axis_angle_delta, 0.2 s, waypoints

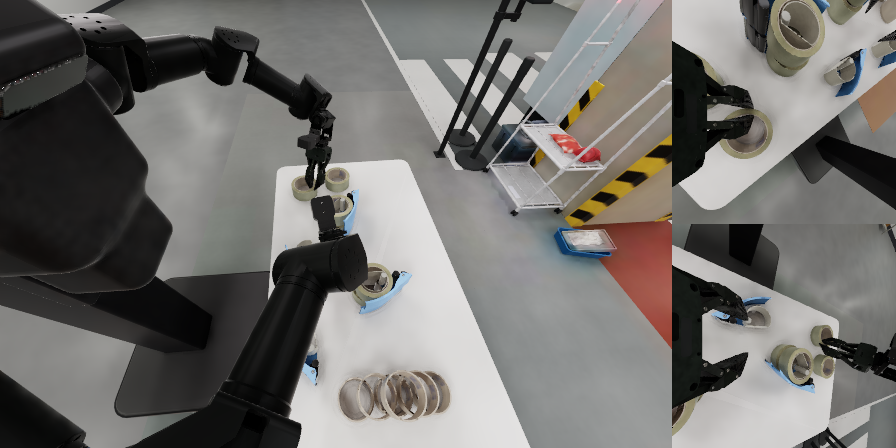R 399 64 109, -10 57 -82, 98 19 1, 64. L 369 381 48, -21 -35 -91, -86 51 0, 12. Camera 403 -301 717, 5 60 -80, 100 -7 0

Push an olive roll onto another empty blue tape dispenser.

right position: -0.7 -2.7 -1.8; rotation: -0.16 -0.03 0.99 13.7; gripper: 6.5
left position: 0.0 0.0 0.0; rotation: 0.21 -0.55 0.81 0.1; gripper: 0.0
